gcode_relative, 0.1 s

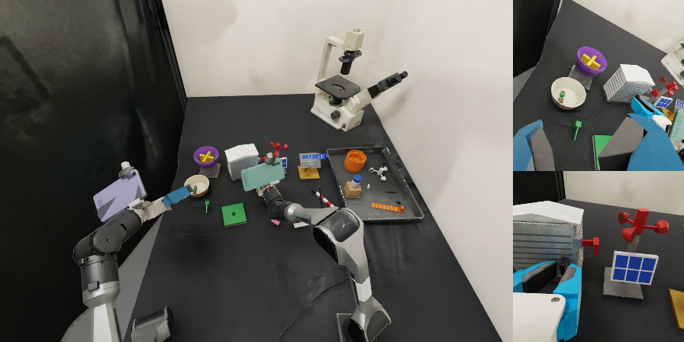R 572 16 65, 87 31 -38, 33 -94 -1, 21. L 331 259 268, 87 -16 -47, 9 -88 46, 125. Camera -112 -6 858, 66 1 -75, 1 -100 -1

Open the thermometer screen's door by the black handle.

T1 G91 G1 X-0.2 Y0.0 Z-0.5 A0.2 B0.2 C-0.1 S15.5
T2 G91 G1 X0.0 Y0.0 Z0.0 A0.0 B0.0 C0.0 S126.5
